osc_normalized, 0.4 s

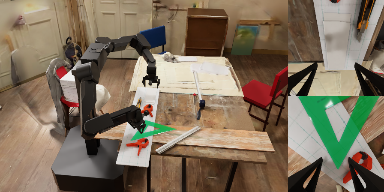R 324 -269 62, 10 5 -99, 75 -67 4, 69. L 373 218 103, 0 0 -100, -100 2 0, 97. Camera 502 -1548 1223, -9 82 -56, 99 11 0

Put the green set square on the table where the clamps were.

[0.085, 0.245, -0.011, -0.061, 0.077, 0.322, -0.40, 0.000, 0.000, 0.000, 0.000, 0.000, 0.000, -0.96]
